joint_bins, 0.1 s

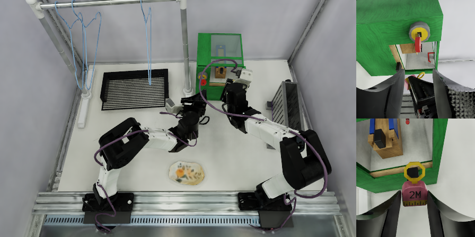R joints 24 85 48 15 31 21, 425 -203 170, 93 -14 -34, -20 -97 -16, 36. L joints -56 116 61 55 -53 -84, 390 -75 191, 100 -8 -2, 1 -10 100, 43. Camera -174 -13 980, 50 4 -87, 0 -100 -4

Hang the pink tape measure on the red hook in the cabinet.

128 128 128 128 128 128 0 128 128 128 128 128 128 128
